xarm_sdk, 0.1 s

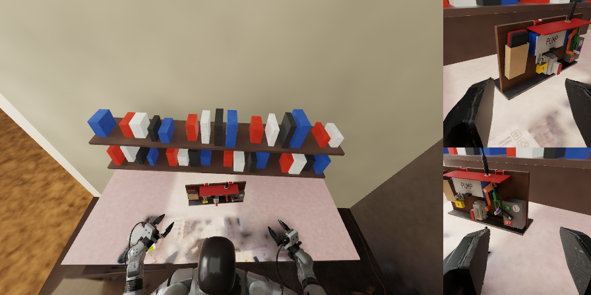R 238 -257 184, 83 56 -4, 56 -83 -1, 59. L 235 264 179, 86 -51 -4, -51 -86 1, 59. Camera -69 12 1021, 70 1 -72, 4 -100 3
right.set_servo_cartesian([237.6, -257.1, 183.6, -169.9, -87.6, 23.7])
right.set_gripper_position(626)
left.set_servo_cartesian([235.0, 264.1, 179.2, 166.8, -87.6, -17.7])
left.set_gripper_position(632)

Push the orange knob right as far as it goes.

right.set_servo_cartesian([236.4, -265.8, 182.7, -169.7, -87.4, 22.0])
right.set_gripper_position(640)
left.set_servo_cartesian([235.0, 264.3, 179.2, 167.4, -87.6, -18.3])
left.set_gripper_position(641)
